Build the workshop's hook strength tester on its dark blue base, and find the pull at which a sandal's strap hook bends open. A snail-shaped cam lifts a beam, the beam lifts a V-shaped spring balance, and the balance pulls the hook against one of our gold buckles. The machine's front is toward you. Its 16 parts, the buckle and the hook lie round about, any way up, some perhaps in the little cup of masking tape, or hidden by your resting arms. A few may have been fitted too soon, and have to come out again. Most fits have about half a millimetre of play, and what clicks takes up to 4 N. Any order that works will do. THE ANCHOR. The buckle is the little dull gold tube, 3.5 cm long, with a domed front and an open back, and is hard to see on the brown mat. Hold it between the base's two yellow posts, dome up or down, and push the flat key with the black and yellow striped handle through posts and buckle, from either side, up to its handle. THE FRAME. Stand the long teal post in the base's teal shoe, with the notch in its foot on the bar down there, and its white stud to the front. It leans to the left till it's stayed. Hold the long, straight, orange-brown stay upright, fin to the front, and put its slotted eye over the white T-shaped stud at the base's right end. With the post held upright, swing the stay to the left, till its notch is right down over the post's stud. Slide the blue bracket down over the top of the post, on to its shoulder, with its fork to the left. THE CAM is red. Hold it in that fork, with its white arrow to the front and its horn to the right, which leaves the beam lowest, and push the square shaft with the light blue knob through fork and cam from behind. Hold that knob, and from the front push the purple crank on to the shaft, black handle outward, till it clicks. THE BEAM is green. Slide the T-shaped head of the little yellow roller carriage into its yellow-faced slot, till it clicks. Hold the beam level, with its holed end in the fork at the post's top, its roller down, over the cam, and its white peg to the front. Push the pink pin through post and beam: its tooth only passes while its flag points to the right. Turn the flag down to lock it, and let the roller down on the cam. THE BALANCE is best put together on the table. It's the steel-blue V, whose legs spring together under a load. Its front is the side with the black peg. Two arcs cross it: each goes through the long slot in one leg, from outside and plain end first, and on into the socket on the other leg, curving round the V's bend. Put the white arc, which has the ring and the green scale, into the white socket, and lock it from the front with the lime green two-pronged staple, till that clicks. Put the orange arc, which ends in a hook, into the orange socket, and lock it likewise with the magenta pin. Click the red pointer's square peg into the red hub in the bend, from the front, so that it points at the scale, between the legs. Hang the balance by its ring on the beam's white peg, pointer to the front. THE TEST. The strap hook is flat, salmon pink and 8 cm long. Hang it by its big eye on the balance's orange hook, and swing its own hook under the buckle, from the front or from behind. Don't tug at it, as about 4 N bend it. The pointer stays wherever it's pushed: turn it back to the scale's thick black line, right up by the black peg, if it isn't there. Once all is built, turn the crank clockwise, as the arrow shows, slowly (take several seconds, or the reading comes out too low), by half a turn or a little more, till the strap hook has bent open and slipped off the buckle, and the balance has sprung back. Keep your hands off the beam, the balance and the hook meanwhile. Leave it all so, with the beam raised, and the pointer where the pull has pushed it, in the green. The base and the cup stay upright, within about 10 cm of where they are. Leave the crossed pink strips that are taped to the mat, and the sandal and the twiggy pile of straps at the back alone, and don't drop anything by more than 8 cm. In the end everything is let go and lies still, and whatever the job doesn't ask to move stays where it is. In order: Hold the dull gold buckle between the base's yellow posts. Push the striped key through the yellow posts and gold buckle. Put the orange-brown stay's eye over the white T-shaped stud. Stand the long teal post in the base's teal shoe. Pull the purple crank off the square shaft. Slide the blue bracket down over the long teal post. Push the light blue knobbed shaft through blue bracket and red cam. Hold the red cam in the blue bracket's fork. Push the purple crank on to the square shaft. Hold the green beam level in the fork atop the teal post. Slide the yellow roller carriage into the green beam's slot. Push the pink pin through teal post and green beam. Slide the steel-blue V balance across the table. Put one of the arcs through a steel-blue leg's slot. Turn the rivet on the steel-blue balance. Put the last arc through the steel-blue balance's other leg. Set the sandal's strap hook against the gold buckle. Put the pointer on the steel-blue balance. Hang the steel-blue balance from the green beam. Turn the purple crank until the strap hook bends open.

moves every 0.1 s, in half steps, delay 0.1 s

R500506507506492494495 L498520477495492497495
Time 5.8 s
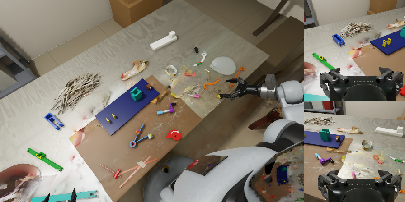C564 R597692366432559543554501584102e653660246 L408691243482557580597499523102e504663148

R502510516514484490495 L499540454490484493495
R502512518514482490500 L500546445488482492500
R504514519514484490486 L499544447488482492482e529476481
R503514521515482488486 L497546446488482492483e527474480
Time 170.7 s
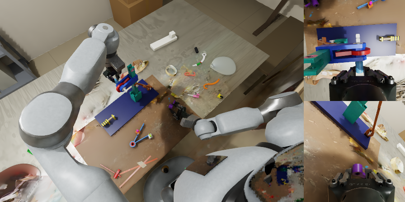C564 R531735357455557569533439572035e646653319 L455679367494600507426500433020e445583275

R502502501500500500465
R500502500500500500473
R500502500500500500473
R502502501500500500473
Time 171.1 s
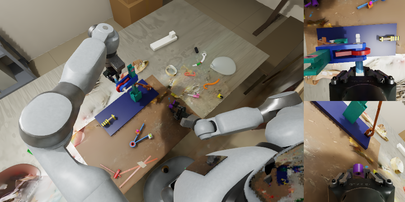C564 R531735357455557569533439572028e646653319 L455679367494600507426500433020e445583275

R500484500
R500466500
R497452501
R497448501
R497468501
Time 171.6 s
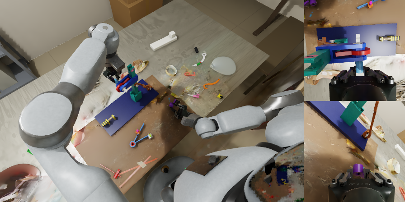C564 R532730357456557569533439572028e648651320 L455679367494600507426500433020e445583275

R496484500e498490511
R497496501e496494509
R497496501
hold
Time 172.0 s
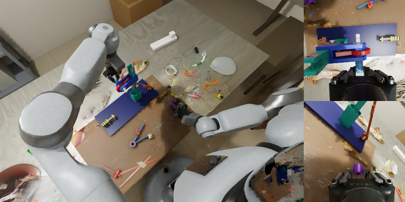C564 R532727357455557569533439572028e648649321 L455679367494600507426500433020e445583275

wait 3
R477480495486502510490
R454462490474506519490
R441442495470508524490
R441442493470508524490
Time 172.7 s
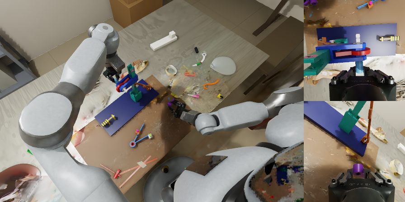C564 R526723355453562563540451578028e648648322 L455679367494600507426500433020e445583275

R441442493471508522490
R441444493470508524490e482492524
R439444494470508524490e482488529
R443444496473506523490
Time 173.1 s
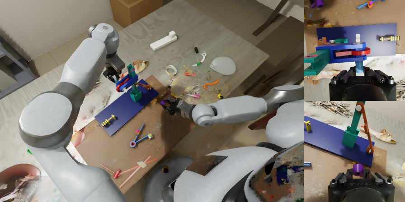C564 R515713353446567551551478583028e645648324 L455679367494600507426500433020e445583275

R442444494473506523490
R442446494471508522490
R441444493470508524490
R442444494470508524490e477498521
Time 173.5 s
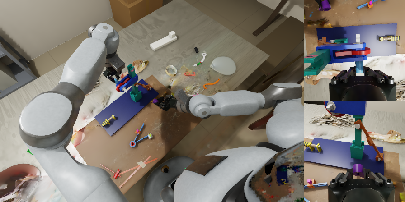C564 R504703350438568539556504583028e642649327 L455679367494600507426500433020e445583275

R444448498471508522490e477494525
R443448499473508520490
R446450496470508521490
R444448498470508524490
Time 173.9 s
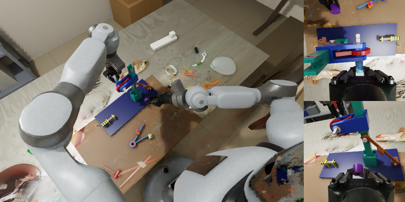C564 R493693348429565528558531575028e637650330 L455679367494600507426500433020e445583275

R444450498471508522490
R444452495470508521490
R444450495470508521490
R446452496469508523490
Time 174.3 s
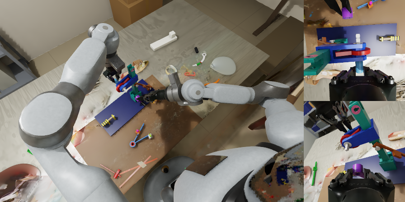C564 R482683346421558518555556563028e632654331 L455679367494600507426500433020e445583275

R459468505481506514490
R477488514494504506490
R484496514
R488498511497502501490
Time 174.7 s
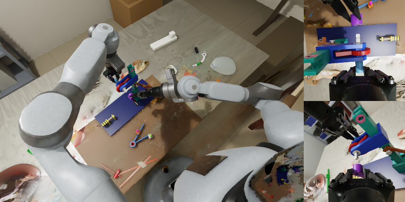C564 R475678346416553515551567554028e627657331 L455679367494600507426500433020e445583275

R490498508
R490498508497500501490
R490498508e495494508
R490498508e495494508
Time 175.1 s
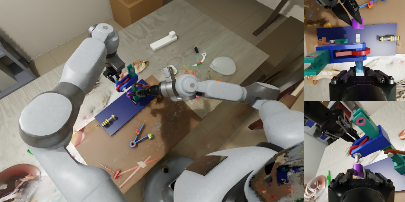C564 R473677347416553514551568553028e625657332 L455679367494600507426500433020e445583275

R494500506499500502490
R498502503
hold
R501504503
